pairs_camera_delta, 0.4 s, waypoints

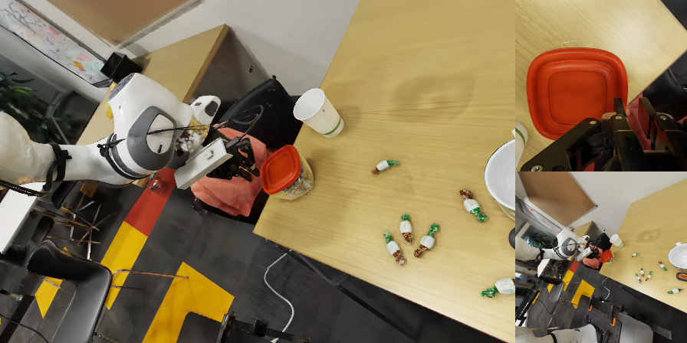R -15 6 820, 66 46 60, -75 50 44, 19. Camera 604, -67 -45 -60

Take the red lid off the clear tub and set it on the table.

position x=+20 y=+11 z=+22 rotation rx=-0.5 ry=-0.3 rz=-1.2 grip=+1
